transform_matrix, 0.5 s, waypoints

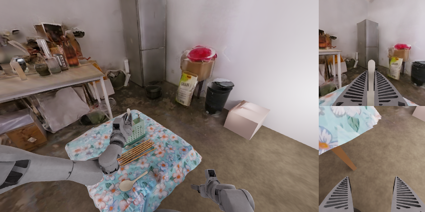R 438 -235 -124, 51 -1 -86, -2 -100 0, 119. L 695 226 229, 100 -3 -2, -3 -100 1, 16. Base. Camera 40 27 721, 84 0 -54, 0 -100 0
right matrix: 0.860 -0.022 0.509 0.438 -0.020 -1.000 -0.009 -0.235 0.509 -0.002 -0.861 -0.124; gripper: 0.119
left matrix: 0.024 -0.029 0.999 0.695 0.008 -1.000 -0.029 0.226 1.000 0.009 -0.024 0.229; gripper: 0.016
base: 0.000 0.000 0.000

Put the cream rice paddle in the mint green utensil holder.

right matrix: 0.861 -0.022 0.508 0.438 -0.020 -1.000 -0.009 -0.235 0.508 -0.002 -0.861 -0.124
left matrix: 0.035 -0.032 0.999 0.690 -0.005 -0.999 -0.032 0.227 0.999 -0.003 -0.036 0.205; gripper: 0.000
